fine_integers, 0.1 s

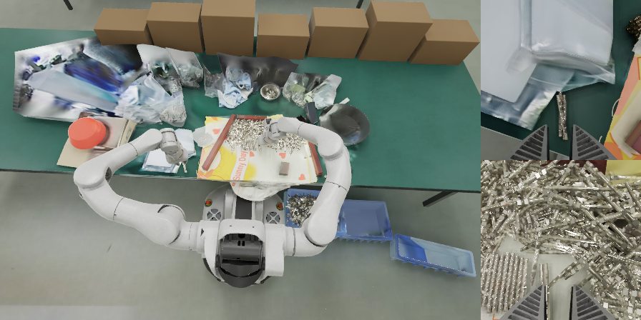R 634 -89 23, 32 14 -94, 20 -98 -8, 26. L 454 342 89, 18 6 -98, 32 -95 0, 23. Camera -163 -1 1317, 47 2 -88, 5 -100 0
63391,-8929,2275,-29693,-2801,-5056,2639,45391,34195,8912,-30590,-5046,-2989,2310

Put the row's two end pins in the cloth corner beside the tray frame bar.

63905,-8006,2700,-30060,-3189,-4858,2583,45411,34202,8928,-30587,-5045,-3011,2420
